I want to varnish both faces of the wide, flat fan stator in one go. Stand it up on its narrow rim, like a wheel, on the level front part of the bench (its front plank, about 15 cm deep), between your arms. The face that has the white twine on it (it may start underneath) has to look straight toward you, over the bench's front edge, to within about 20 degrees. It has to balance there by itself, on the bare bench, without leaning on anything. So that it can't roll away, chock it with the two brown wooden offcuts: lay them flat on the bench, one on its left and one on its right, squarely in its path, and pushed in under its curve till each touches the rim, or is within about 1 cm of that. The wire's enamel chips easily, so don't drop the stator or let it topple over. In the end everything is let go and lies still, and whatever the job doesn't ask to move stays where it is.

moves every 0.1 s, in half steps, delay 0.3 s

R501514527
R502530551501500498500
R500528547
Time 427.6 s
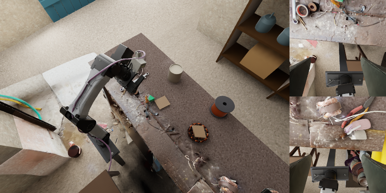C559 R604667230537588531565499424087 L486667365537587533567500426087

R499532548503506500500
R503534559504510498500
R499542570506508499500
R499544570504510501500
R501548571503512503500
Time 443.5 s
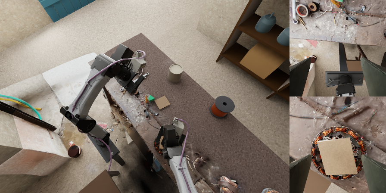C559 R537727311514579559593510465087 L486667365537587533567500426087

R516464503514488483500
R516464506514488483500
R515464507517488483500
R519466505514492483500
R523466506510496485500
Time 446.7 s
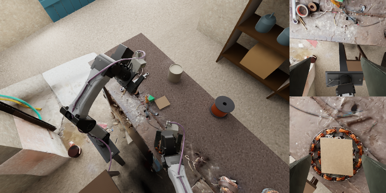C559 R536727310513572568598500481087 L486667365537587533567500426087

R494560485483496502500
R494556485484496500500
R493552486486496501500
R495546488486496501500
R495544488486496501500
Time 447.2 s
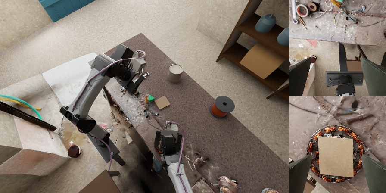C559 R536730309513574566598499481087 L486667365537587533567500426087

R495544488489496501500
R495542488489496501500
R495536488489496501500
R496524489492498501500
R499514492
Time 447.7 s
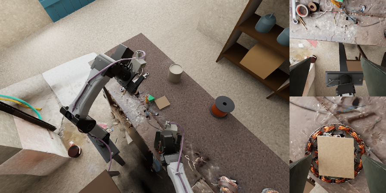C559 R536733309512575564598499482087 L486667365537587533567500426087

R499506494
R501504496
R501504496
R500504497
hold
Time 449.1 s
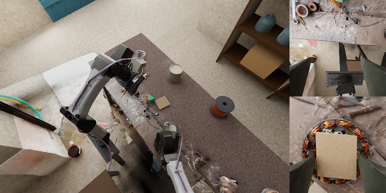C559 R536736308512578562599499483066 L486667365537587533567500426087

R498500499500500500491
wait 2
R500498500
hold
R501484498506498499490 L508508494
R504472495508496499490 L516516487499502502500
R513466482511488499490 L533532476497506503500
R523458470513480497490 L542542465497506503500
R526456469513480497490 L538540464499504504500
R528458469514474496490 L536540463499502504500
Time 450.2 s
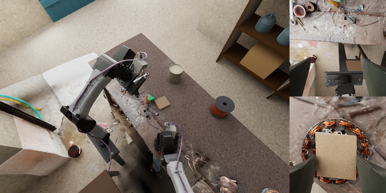C559 R536735307511577563599499485066 L490670363537588530564499423087

R527466465512470495490 L539540462500500503500
R530472455509466495490 L545544459500500503500
R520472470511472496490 L527530471
R519472471511470496490 L527530473500498503500
R520472467512468495490 L534536471502500504500
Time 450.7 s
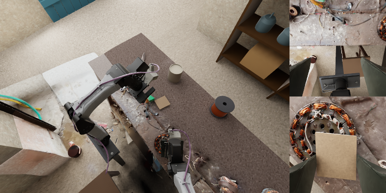C559 R543734297503576565600497498066 L501681355536590524558499418087

R526476456512464495490 L545548462501502506500
R517474473512472495490 L530540476498500506500
R515474473512468495490 L532546477496498507500
R518476466512466495490 L540552474499500507500
R527478455512464495490 L549560466498502509500
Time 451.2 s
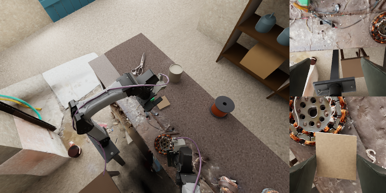C559 R549733288495576565599495514066 L509688347536591522553499415087

R516480469511470496490 L532548474498500509500
R511480468511468496490 L532548477498500509500
R515482460509466495490 L540550474499500507500
R523484451511462493490 L549560466498504509500
R514480470512468495490 L532552474498500509500
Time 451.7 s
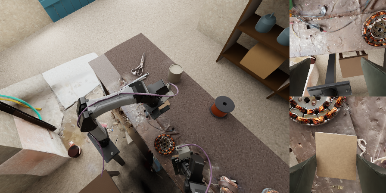C559 R554733281486575565595492530066 L518696342534592519550499413087

R509482474514468496490 L532550474499500507500
R510486469513466497490 L539550472499502507500
R518490460511466496490 L548560464498504509500
R511486475512470495490 L535548474499502507500
R502492486513474497490 L539542475499502504500
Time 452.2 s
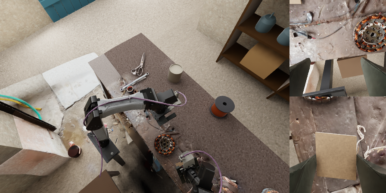C559 R560733271477576561589491544066 L527705335533593515545499411087

R496500486507478501490 L547540474500502503500
R498510480502482504490 L558550465499504504500
R497510485502486504490 L548534477
R494516492501490506490 L550528477501502498500
R490520494496494507490 L560528475500504497500
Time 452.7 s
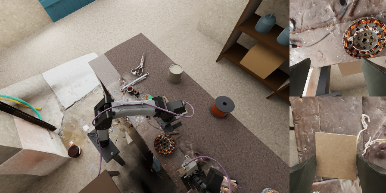C559 R563735265470576558583491555066 L535717327526596511540499408087

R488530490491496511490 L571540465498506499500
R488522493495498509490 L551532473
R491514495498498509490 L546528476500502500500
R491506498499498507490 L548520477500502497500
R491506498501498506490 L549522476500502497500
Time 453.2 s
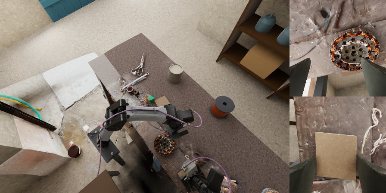C559 R562740263466578552581497558066 L543726321524597508535499406087

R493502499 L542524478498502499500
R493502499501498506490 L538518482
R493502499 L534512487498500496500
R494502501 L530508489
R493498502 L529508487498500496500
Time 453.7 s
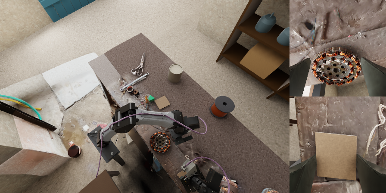C559 R562742262464578551581499558066 L549731317522597507533499406087

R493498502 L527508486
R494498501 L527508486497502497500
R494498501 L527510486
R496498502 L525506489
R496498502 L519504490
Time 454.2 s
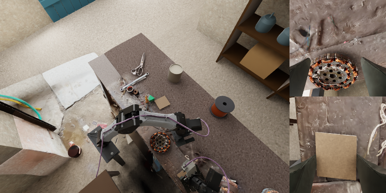C559 R561742262464578550581500559066 L552733315522597507532499405087

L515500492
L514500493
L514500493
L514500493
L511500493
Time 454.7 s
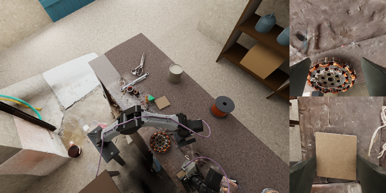C559 R561742262462577551581501559066 L554734315522597507531499405087

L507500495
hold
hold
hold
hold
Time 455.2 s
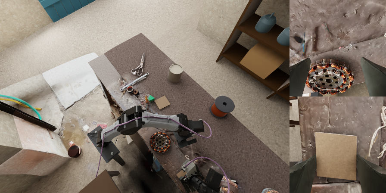C559 R561742262462577551581501559066 L555734314523597506532498405087

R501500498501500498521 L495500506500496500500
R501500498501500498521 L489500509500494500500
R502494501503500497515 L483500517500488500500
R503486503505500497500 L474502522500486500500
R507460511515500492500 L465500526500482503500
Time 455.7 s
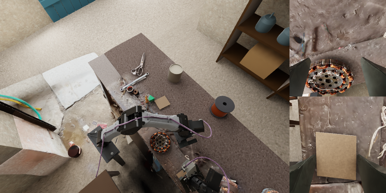C559 R561742262462577551581501559086 L556734314524597506532498405087

R510436516524500486500 L462490533500480500500
R508420522530504486500 L468478536500480497500
R503420521530506489500 L472472534501480496500
R488442521526514503500 L477472528502484494500
R473462519520522517500 L478476523502488494500
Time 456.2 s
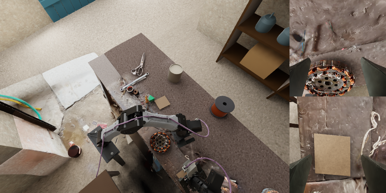C559 R562734265467574559580489559086 L552738316521598506540497408087

R457484514513530532500 L481478520503490497500
R446494512509532542500 L483478520503494497500
R441496511506534549500 L485478518503494497500
R443498509505536554500 L484478516503496497500
R443496509505538554500 L484478516503496497500
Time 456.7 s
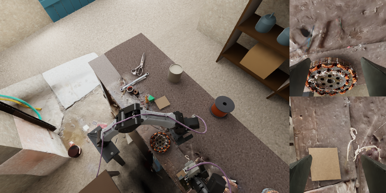C559 R560726271472559576587482546086 L551737318521597507545496411087

R445498509503538552500 L484478516
R453500510502540551500 L490480515
R459502512502542551500 L492488509
R461502512502544551500 L495498503
R463504513502546551500 L496504502
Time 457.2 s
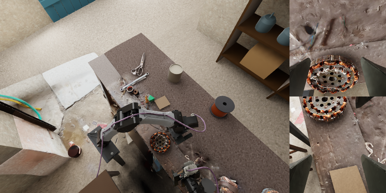C559 R548724274472542586595504529086 L549735319523597507547496412087

R467510514499546551500 L497504503
R472514515499548551500
R476512516500550550500
R479512516500550550500
R483510517502552548500
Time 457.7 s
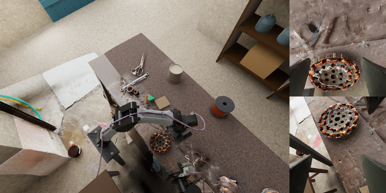C559 R537722278478527594595530514086 L549734320523597508547496412087

R486510520504552548500
R487508518506552546500
R490510518506552546500
R490506518506554546500
R491502521508554546500
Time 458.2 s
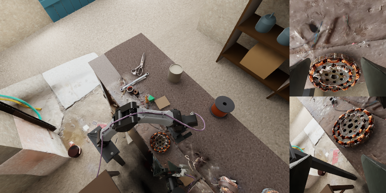C559 R527722282491517598584555498086 L549734320523597508547497412087

R488488529516554547500
R487480534518554547500
R487482531518554547500
R487480528520554548500
R485480527520552548500
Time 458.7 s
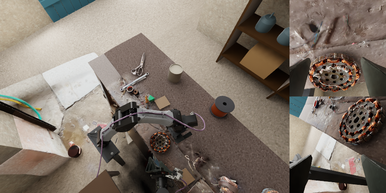C559 R518725284509514599565574483086 L549734320523597508547497412087

R485482524520552548500
R486492520521552546500
R489500517524552546500
R501528511525552542500
R510544506528552539500
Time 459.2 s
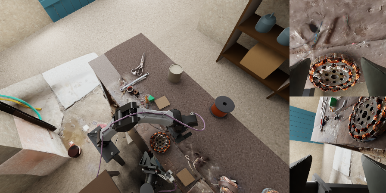C559 R511724290529511595539589477086 L549734320523597508547497412087

R516538500524542528500
R517528498522536524500
R515522497520532519500
R511526499517528517500
R509524495515524513500
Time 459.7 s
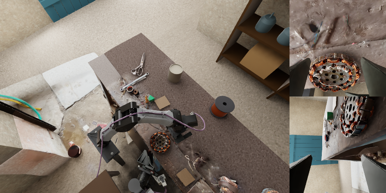C559 R510733292548509587516597481086 L549734320523597508547497412087

R507518495514520512500
R505514494512518507500
R504510495512516507500
R504512495510516506500
R504512495510516506500
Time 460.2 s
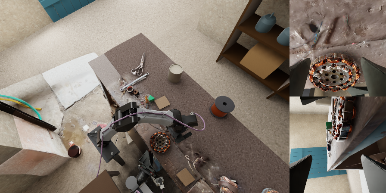C559 R511739292556508582507599486086 L549734320523597508547497412087

R504514495510514506500
R502508494509512505500
R501504493506510502500
R499496494506510502500
R498492496509508502500
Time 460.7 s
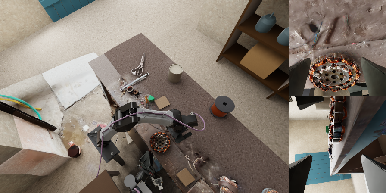C559 R512742292560508580504599488086 L549734320523597508547497412087

R497486497512508505500
R498492496507508501500
R502502494501506496500
R504502495
hold
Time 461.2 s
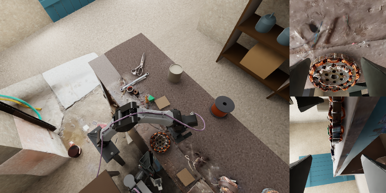C559 R511742292561507579501600491086 L549734320523597508547497412087

hold
hold
hold
hold
hold
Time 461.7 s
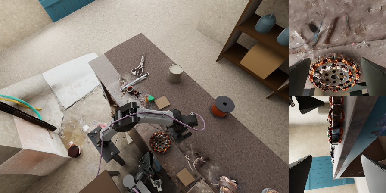C559 R512742291563505577502600491086 L549734320523597508547497412087

R500500503 L496518499501500506500
R502500507 L491536498499500510500
R505500509 L488552498498500514500
R508502512 L486560498499500517500
R508504512 L487546497500500513500
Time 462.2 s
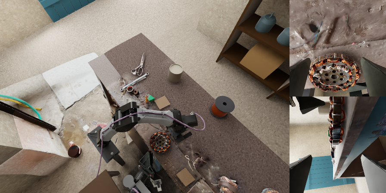C559 R512742291563505577502600492086 L549735320522597508547497412087

R511504515 L490528497501500508500
R513504516 L484514492
R512504517 L475512487
R510504516 L461508478
R510504516 L458496473
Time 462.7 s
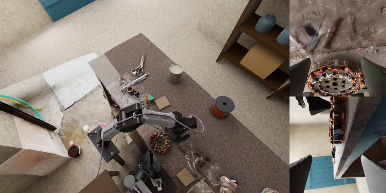C559 R513741292563505577502600492086 L546742320515599508547499412087

R510502516 L455480470
R508502515 L452482467
R507502514 L458484470
R507502511 L463486472
R505502509 L469486474
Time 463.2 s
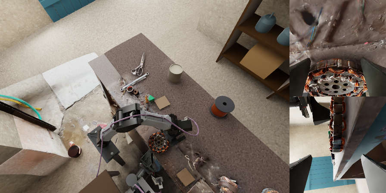C559 R514742294563505577503600492086 L539745317514599508549501413087

R505502509 L474488475
R505502509 L475488477
R506502508 L476488475
R505502507 L475490474
R503502505 L475490474
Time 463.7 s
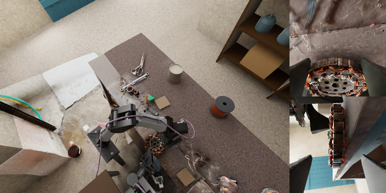C559 R514742295563505578503600491086 L534745315514599509548501413088

L478490476
L484490479
L487490481
L490490481
L490490481
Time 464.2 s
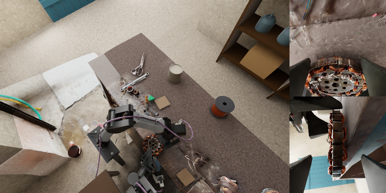C559 R515742296562505578502600491086 L531744314514599510548502413088

L490490481
L493490484
L499492489
L501492493
L501494496
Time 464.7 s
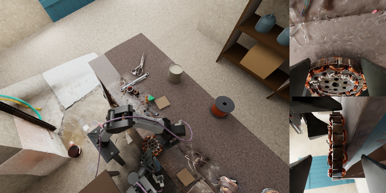C559 R515742296562505578502600491086 L530744312514598510548502412088

L502494494
L502496494
L503498497
L503500497
hold
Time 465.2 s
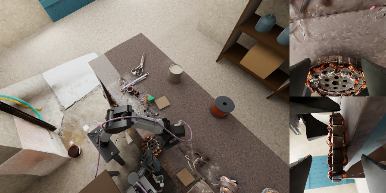C559 R515742296562505578502600491086 L530743312514598510548502412088

L503500497
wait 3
R500500500500500500485 L524484509503500490500
R500500500500500500485 L543470520509500479500
R500500500500500500468 L557450532513500472500
R500500500500500500476 L571432546521500465500
R500498500500500500487 L566434552524500468500
R500498500500500500480 L558440577526496469500
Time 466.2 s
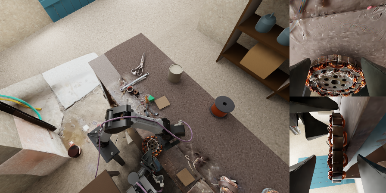C559 R515742296562505578502600491061 L533741311519598509548498412088

R500496500500500500480 L546446598529492472500
R500496500500500500489 L535454602529490477500
R500490500502502501481 L519470615527486483500
R500488500502502501481 L508486621526484485500
R500486500502502501482 L498498631523482488500
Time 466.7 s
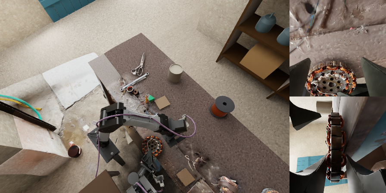C559 R515743296562506578503599490030 L542731318538592514549493413088

R500486500 L487506603521486497500
R500484500 L484508601521486497500
R500482500 L487506606521486494500
R500478500 L484506625521482494500
R500478500 L484504601518486497500
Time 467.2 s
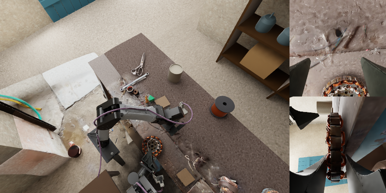C559 R515743296562506578502600491030 L545729332546586521555491417088

R500466500 L485506597518488497500
R500454500 L485510599517488496500
R500444500 L481510617518484494500
R500446500 L479514594514486499500
R501438498501500498490 L477520590513488500500
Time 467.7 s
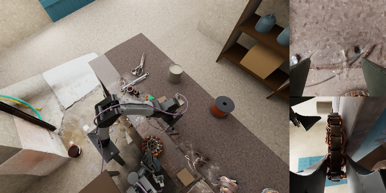C559 R515742296562506578502599490030 L545729348551581530562489422088

R503430497500500497490 L480524596513488500500
R503420497500498497490 L477528611514484499500
R503424500 L477536590512486505500
R506424499503500500490 L475542589509486505500
R507422501500500497490 L479540594509486502500
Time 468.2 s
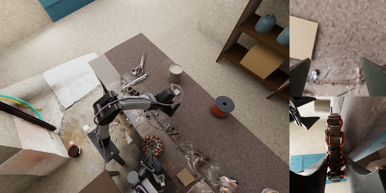C559 R515739296560509579509598482028 L544726365556573539568486428088

R508418499498498496490 L477536606510484501500
R513418497492496491490 L478534599510484503500
R518416497489494485490 L485528587510488503500
R519414495486492483490 L490518568510492503500
R521414497484492479490 L494512555510494503500
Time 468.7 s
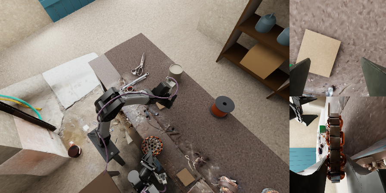C559 R516736295556514581520593470028 L542729378555571544573484434087

R521414497484492479490 L496508546510494503500
R523414498485492477490 L495510543510494506500
R523414498485490477490 L495510543510494506500
R523414498484490476490 L495510543510494506500
R523414501484488476490 L492512535508496506500
